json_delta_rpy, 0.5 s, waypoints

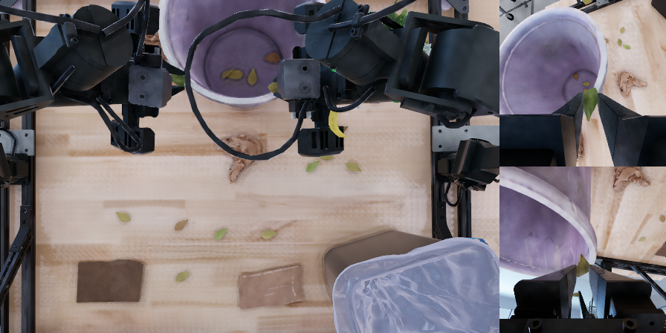R 106 -74 313, 10 59 -80, -99 -4 -15, 14. L 117 71 308, 17 -60 -78, -95 10 -29, 15. Camera -12 -25 856, 2 -1 -100, -1 -100 1

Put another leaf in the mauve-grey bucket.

{"right": {"position": {"x": 82.1, "y": -11.3, "z": 51.3}, "rotation": {"roll": 5.5, "pitch": 2.0, "yaw": -19.6}, "grip": 0.00}, "left": {"position": {"x": 69.8, "y": -46.9, "z": 49.4}, "rotation": {"roll": -9.6, "pitch": -0.6, "yaw": 8.8}, "grip": 0.00}}
